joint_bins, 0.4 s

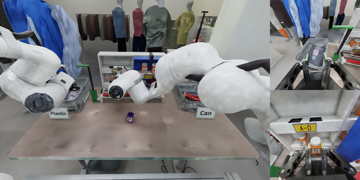R joints 36 40 8 -84 -103 139 121, 702 97 136, 94 2 -35, 2 -100 0, 39. L joints 13 -28 -19 -154 125 158 -142, 518 395 208, 88 32 -35, 34 -94 0, 59. Camera -58 15 561, 83 -3 -55, -2 -100 2

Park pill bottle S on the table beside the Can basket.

138 103 129 90 126 115 144 0 123 131 108 135 97 122 144 171
